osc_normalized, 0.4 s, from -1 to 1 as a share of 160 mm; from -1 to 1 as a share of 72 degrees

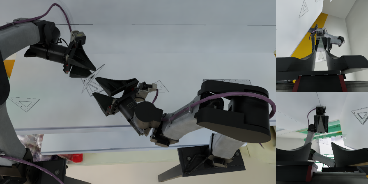R 218 64 175, 83 55 3, -13 24 -96, 77. L 282 89 173, -22 -95 -23, 13 -27 96, 35. Camera -82 3 713, 45 -9 -89, -10 -99 5

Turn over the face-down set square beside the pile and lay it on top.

[0.051, 0.051, 0.011, 0.006, -0.003, -0.002, -0.81, 0.000, 0.000, 0.000, 0.000, 0.000, 0.000, 0.30]
